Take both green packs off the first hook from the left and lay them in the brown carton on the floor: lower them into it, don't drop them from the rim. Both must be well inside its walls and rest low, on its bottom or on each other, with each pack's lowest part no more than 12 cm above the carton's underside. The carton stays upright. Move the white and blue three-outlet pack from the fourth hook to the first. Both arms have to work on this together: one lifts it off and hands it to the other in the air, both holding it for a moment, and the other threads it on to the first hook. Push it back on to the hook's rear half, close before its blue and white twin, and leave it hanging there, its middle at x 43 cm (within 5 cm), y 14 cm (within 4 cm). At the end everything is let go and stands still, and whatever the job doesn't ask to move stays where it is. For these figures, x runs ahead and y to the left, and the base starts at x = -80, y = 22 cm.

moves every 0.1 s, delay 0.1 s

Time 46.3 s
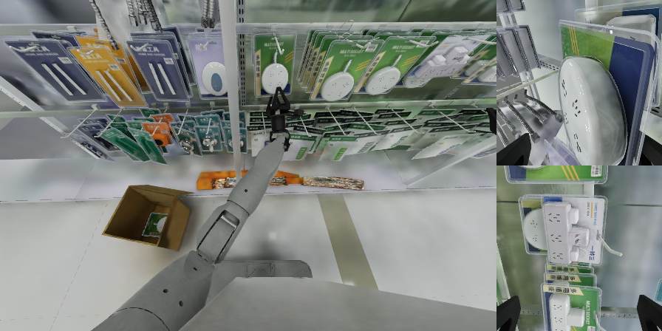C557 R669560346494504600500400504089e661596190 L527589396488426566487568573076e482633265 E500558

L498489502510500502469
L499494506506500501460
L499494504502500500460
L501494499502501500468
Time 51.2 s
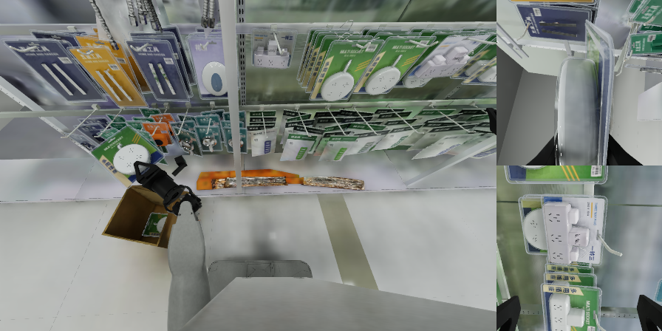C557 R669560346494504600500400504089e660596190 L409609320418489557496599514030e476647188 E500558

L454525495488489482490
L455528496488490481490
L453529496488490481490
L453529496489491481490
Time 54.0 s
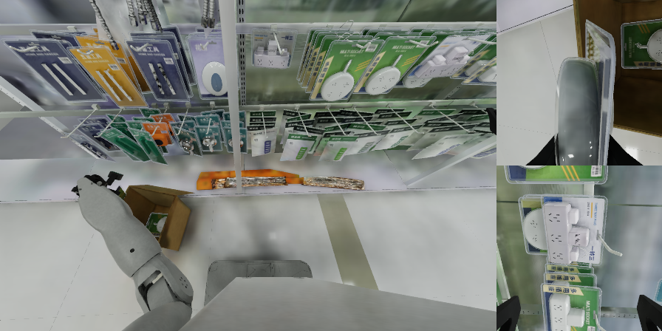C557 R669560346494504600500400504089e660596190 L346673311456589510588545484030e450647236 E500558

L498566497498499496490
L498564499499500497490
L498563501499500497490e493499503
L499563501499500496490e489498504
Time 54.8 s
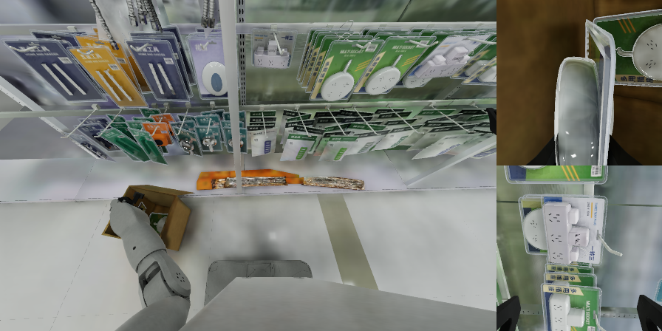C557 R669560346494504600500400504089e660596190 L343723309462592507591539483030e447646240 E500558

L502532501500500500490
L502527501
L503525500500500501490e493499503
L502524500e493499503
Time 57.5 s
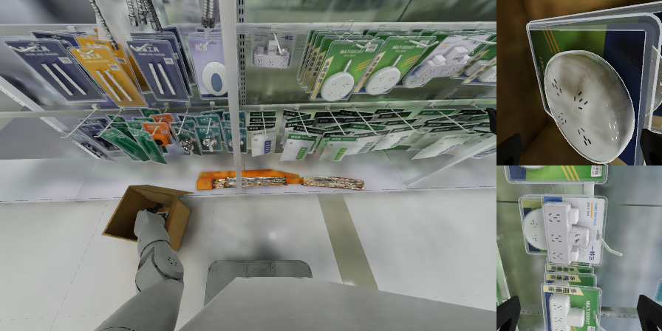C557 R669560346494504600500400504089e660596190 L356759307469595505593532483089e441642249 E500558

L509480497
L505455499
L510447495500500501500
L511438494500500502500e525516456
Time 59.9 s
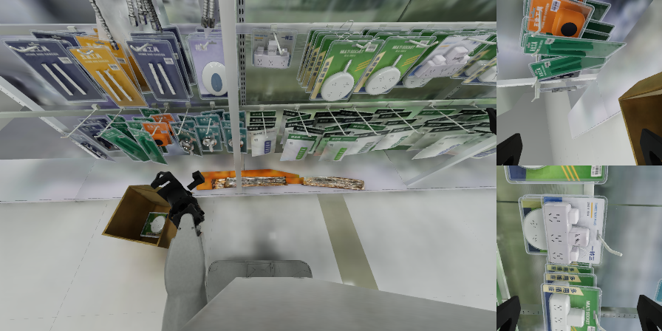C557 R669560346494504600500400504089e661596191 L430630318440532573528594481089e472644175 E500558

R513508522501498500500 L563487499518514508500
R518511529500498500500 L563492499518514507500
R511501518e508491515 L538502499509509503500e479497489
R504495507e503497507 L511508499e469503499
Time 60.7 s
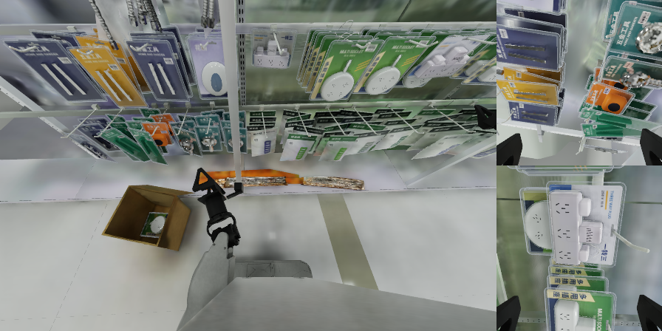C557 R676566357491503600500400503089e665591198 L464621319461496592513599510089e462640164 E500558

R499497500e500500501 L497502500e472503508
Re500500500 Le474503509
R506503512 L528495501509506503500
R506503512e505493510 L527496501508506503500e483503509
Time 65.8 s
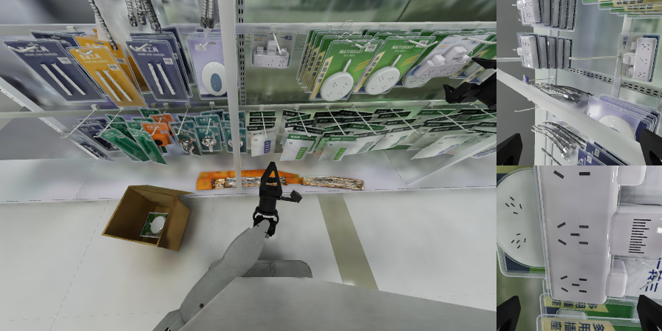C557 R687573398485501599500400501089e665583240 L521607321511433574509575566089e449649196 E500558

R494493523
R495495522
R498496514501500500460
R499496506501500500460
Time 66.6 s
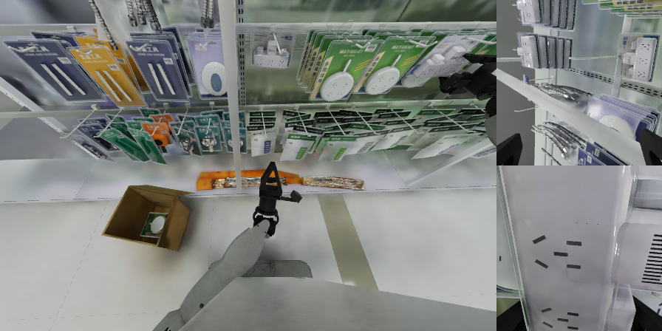C557 R685571407485499599501400500072e660586250 L521607321511433574509575566089e449649196 E500558

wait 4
R500497495498500500490
R501493490495500499490
R501489483494500498490
R502488480493501498490
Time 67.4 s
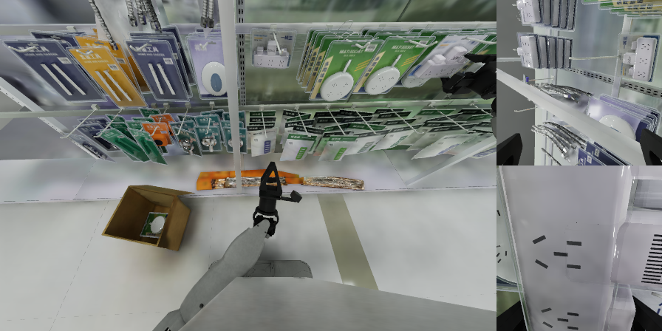C557 R685571405485506599500400506072e662584248 L521607321511433574509575566089e449649196 E500558

R502490477494501499490 Le506501496
R503490475494502499490 Le506501496
R504492473493503498490
R504492473493503498490
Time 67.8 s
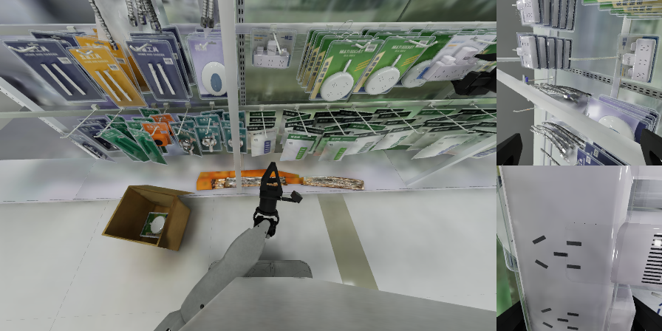C557 R685569396487517598499401517072e668576238 L522607321511434574509575566089e449649195 E500558

R503491473494502498490
R503493478495502499490
R502495483496501499490
R502496486497501498490
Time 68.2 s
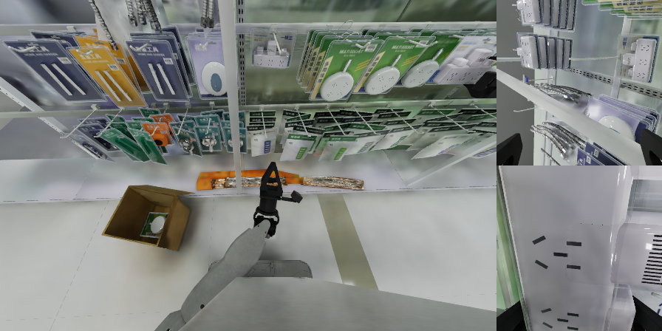C557 R686567387490525596499403525072e673562227 L522607321511434574509575566089e449649195 E500558

R501496487497501499490
R500493489497501498490
R501493489496501498490
R501492491
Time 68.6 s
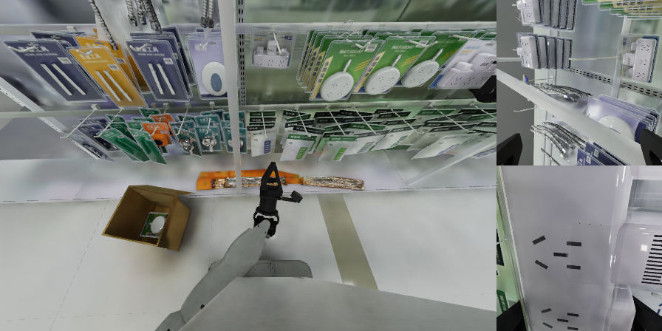C557 R687568381492531595499405531072e676546222 L522607321511434574509575566089e450649195 E500558

R502485489498500498490
R501480485498500499490
R500479483497500499490
R500475482497499498490
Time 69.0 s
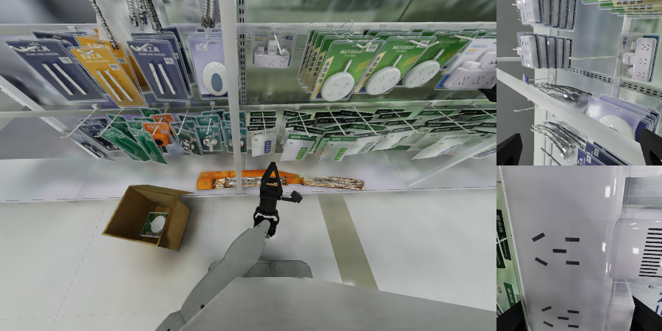C557 R688564376493534594499406534071e675531218 L522607321511434574509575566089e450649195 E500558

R498477478498499499490
R496480473497499499490
R489480465497500499490
R483475461498500499490
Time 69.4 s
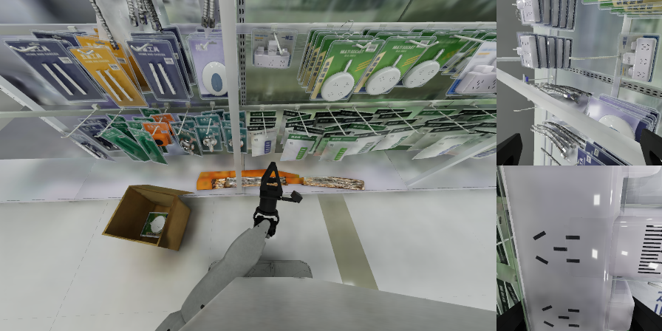C557 R688562365493542590498409542071e672516211 L522607321511434574509575566089e450649195 E500558

R463476467499500498490
R447482475499501498490
R432492484498501500490
R429500488497501500490
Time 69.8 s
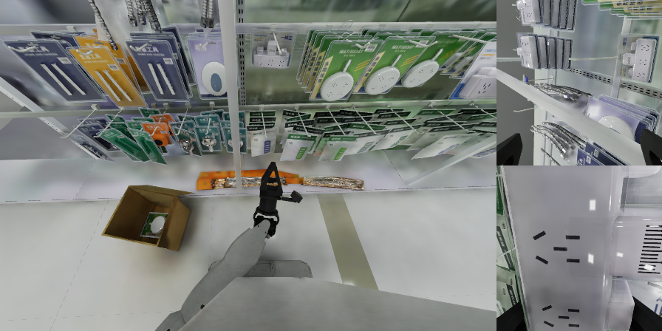C557 R673557353496546589497411546071e667501201 L522607321511434574509575566089e450649195 E500558

R429504491496502500490
R429503491496501500490
R430503492497501500490
R432505493497502500490e505508512
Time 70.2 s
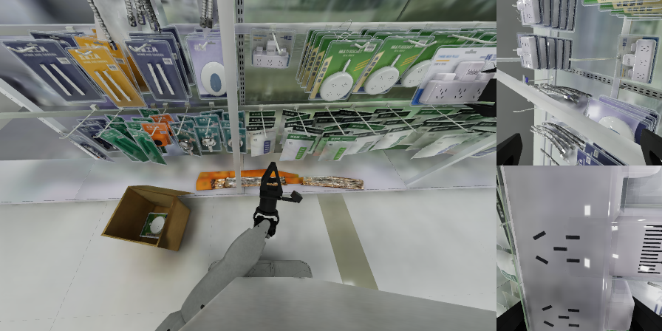C557 R647559349498551586499414551071e665497200 L522607321511434574509575566089e450649195 E500558

R431509493496501500490e508515520
R428511495496500502490
R436512496496500502490 L503491504503499499500
R459511497497500501490 L503491504503499499500
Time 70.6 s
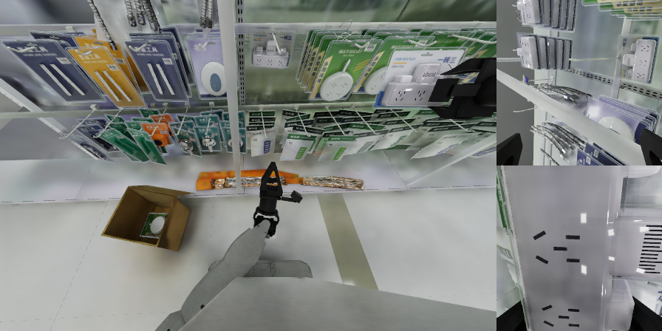C557 R618559346501555583500417555071e667500208 L522607321511433574509575566089e450649195 E500558

R458513497496501500490 L506484507504498499500
R446511498496502500490 L508479510506497499500
R427509499496501500490e492498563 L509475513507497499500
R415517496494502501490e481485577 L509472514507497498500
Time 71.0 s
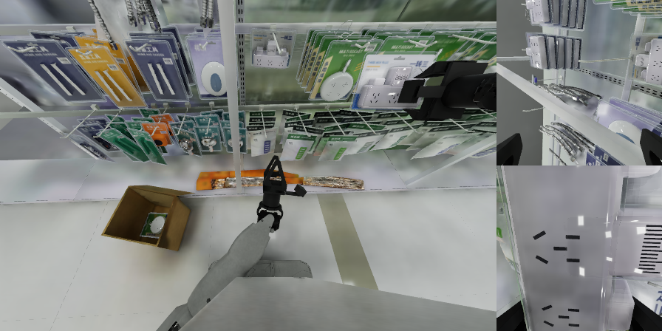C557 R604561346502558581501419558071e668503218 L524600324508429570508570571089e454650200 E500558

R403520495492503501490e468473593 L509473513507497499500
R387521495491502500490e454465608 L509475512507498499500
R372523494490502500490e434450621 L508476511506498499500
R359527493489502500490e413439630 L505486507504498499500
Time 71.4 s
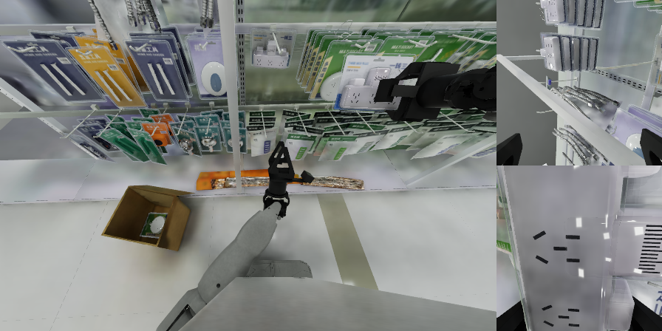C557 R593562346503560580504420560071e664499229 L527590329505422563506563577089e461651208 E500558

R346530491488502499490e393432637 L502496503e512501500
R347533489487501499490e386435633 L501502501e509501495
R350535488487500498490e382440626 L501505500
R369534487488499498490e396454610 L501503499
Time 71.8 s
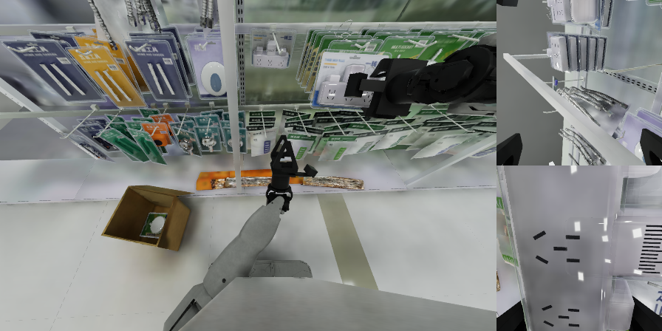C557 R576562347504562578507422562071e654488243 L528586330503420560506560580089e465651211 E500558

R390532487490499498490e411467592 L500502500
R410529488492499498490e428479575
R433525489494498498490e445488556
R457519492495498498490e464494537
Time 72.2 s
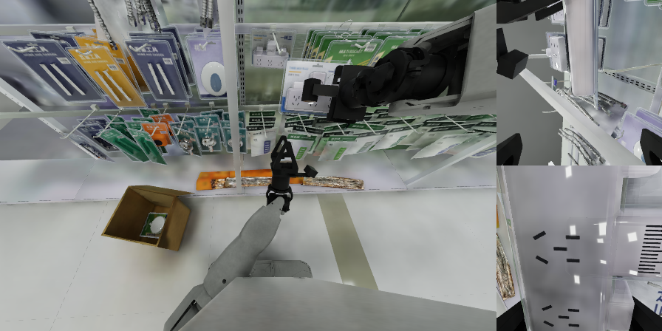C557 R554566345505567574507426567071e637479260 L528587330503420560506561579089e465651210 E500558

R482511497498499498490e483499517
R499501502
R500496504
R500497503
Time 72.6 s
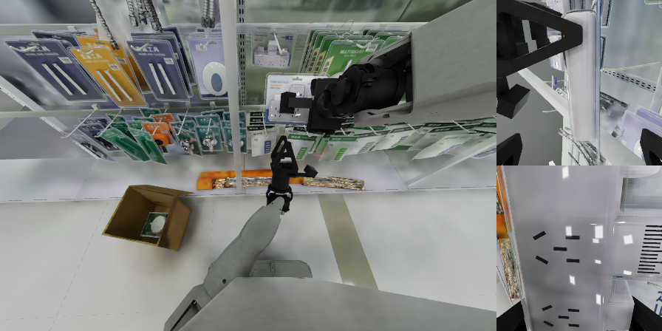C557 R546572342505570571505429570071e629477269 L528587330503420560506561579089e465651210 E500558

R500497503
R500497503
R500498503
hold
hold
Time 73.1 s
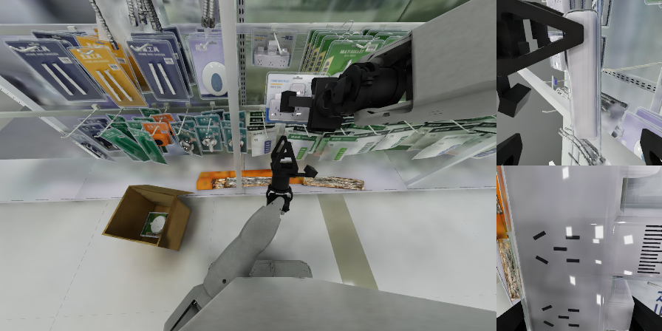C557 R546571343506570571505429570071e629477269 L528587330503420560506561579089e465651210 E500558

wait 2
L501491508498502500500
L501481516496503500500
L500475518498502499500
L499471517501501499500
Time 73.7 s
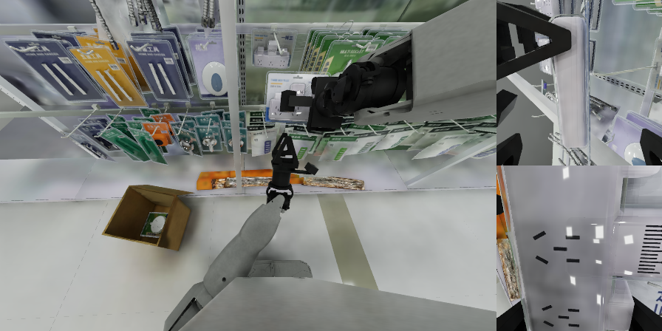C557 R546571343505570571505428570071e629477269 L529584334506424564508565576089e465651213 E500558

L500477517
L501479515
L501480514
L501480515e499498524
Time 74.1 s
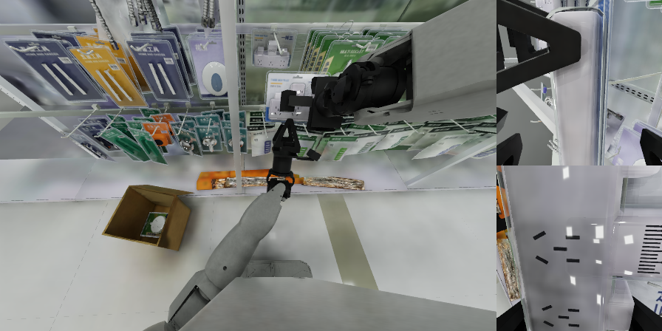C557 R546571343505570571505428570071e629477269 L529575340506423564509564576089e466650221 E500558

L500487509500500500460e497499517
L499494503500500500460
L499501500500500500460
L500504499499500500460
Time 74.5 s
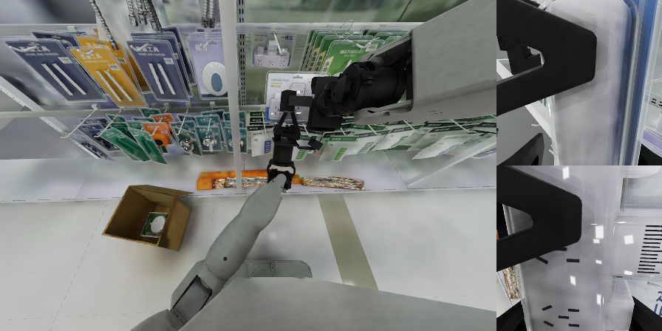C557 R546571343505570571505428570071e629477269 L529569344505423563509563577048e466650227 E500558

L500501499500500500461
L500501499501500500468
L500501499501500500468
L500500499500500500468
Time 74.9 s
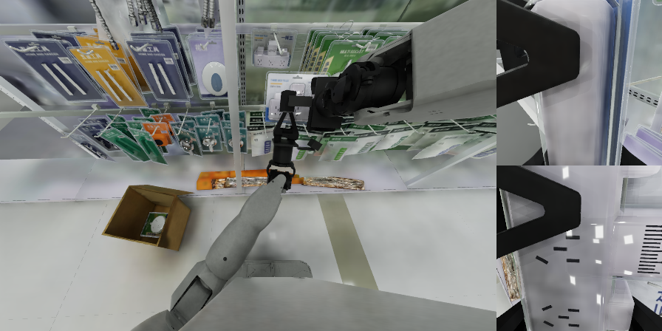C557 R546571343505570571505429570071e629477269 L528571345505423564509564576033e466650226 E500558

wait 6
R501501500500500500520
R501500500500500500520
R500500500500500500518
R500504496
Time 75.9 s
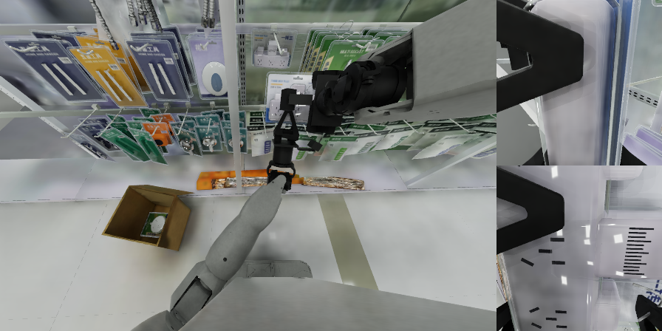C557 R546570344505568573505427568088e629477269 L529571344506424564509565576033e466650226 E500558

R500504497
R499503498
R499502498
R499492489
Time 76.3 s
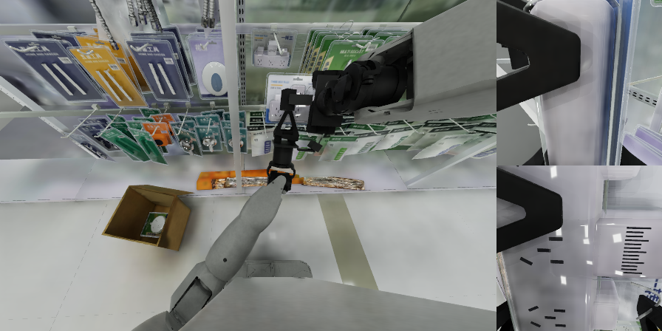C557 R546570344505569572505427569089e629477268 L529571344506424565509565576033e466650226 E500558

R498482479
R505473479503492501500e510477455
R512470484506484503500e520478437
R523472492509477504500e534489426
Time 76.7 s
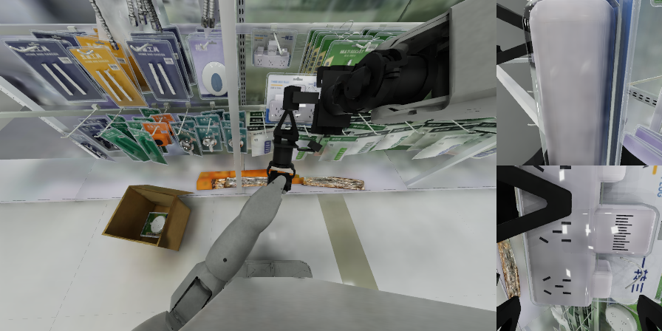C557 R546564338502569572503428569089e632474261 L529571344506424565509565576033e466650226 E500558

R527472495511471505500e550507420
R532472498513466506500e559524419 L495494507501498500490
R535474499513463506500e565539421 L490487513502497500490e495498518
R536475499514460506500e566552424 L488482517502497501490e494497523
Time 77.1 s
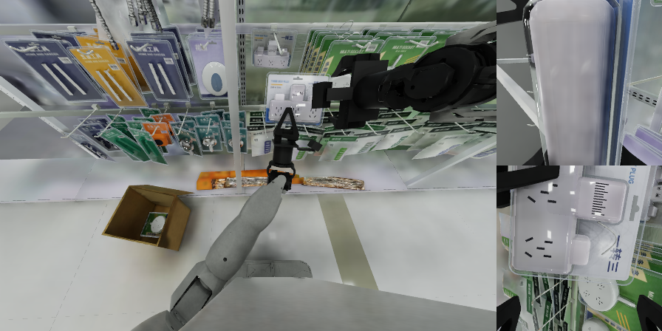C557 R553558339482562577491421561089e642473243 L529570345505424564508565576033e466649227 E500558

R538476499514458506500e565563430 L485479518503496501490
R540476501515458506500e560571439 L485481518502496500490
R542477502515458506500e554574450 L489483517502497500490
R542479501515459505500e546574464 L489483516502497501490
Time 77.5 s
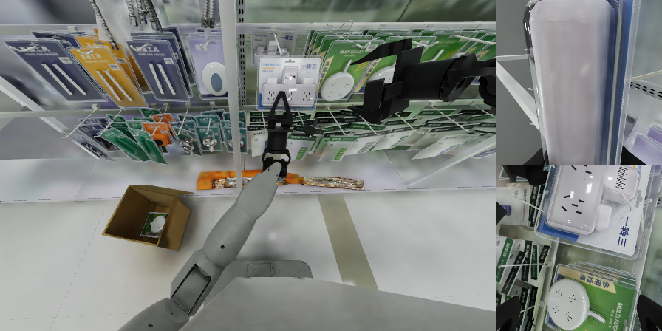C557 R561552340451550571477414545089e657486227 L523563352503422563504563578033e465648235 E500558

R542481502514461505500e538572477 L488482517502497501490
R531488501510473504500e525552488 L493488510
R521495501505485502500e514532495 L498496503
R508499502502497502500
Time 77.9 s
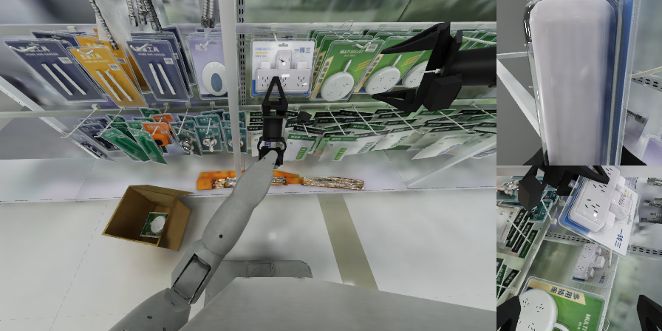C557 R573547340425539553469408523089e668503219 L519557357501421561501561579033e465646241 E500558

R498498499 L501502500
R498499499 L501502500
L501502500
hold
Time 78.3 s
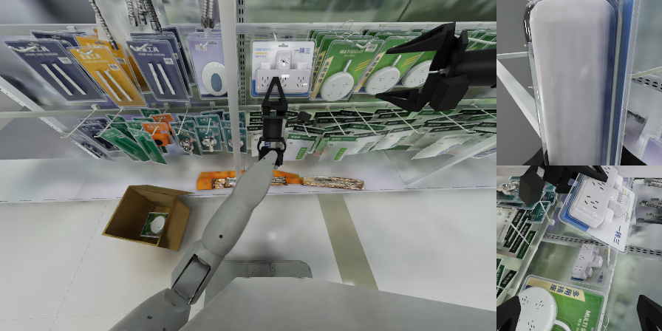C557 R574546340424538553469407522089e669507219 L519557357501421561501561579033e465646241 E500558

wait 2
L501502503
L502503506
L503502507
L503501507500501499490
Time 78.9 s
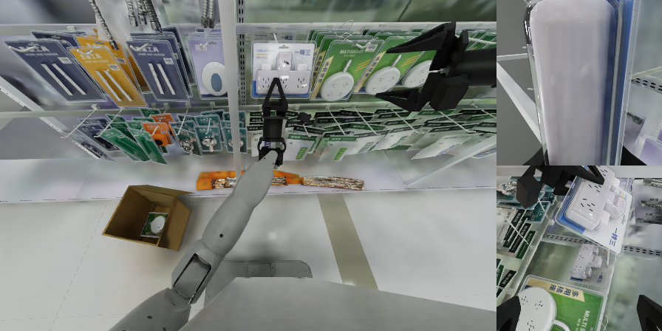C557 R574546340424537553470407522089e669507219 L520559359501421561500561579033e465646242 E500558

L501503507
L499506509
L498504507e495499507
L498504506e494499507
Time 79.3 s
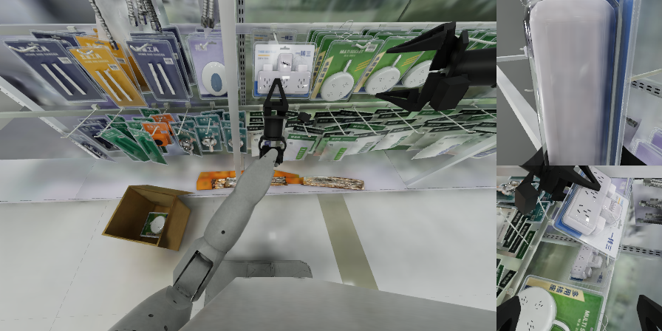C557 R574546340424537553470407522089e669507219 L520561361502421561502561579033e466646243 E500558

L497502505
L498505506
L499506507
L499505506
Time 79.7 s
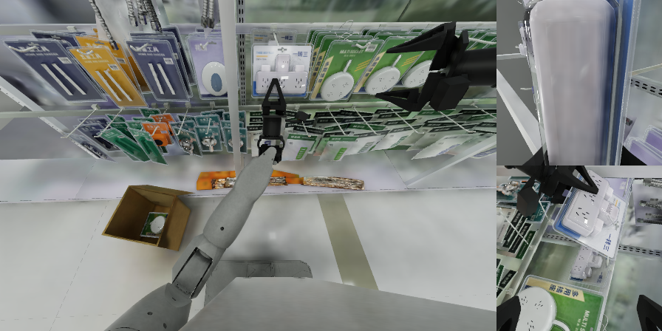C557 R574546340424537553470407522089e669507219 L520562364501421561501561579033e465645245 E500558

L498504506
L499503504
L499501502
hold
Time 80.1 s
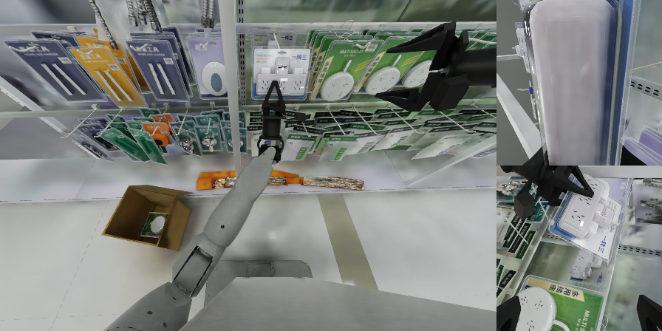C557 R574546340424537553470407522089e669507219 L520564365502421561501561579033e465645245 E500558

L499499500
L498499501
L498499501
hold
hold
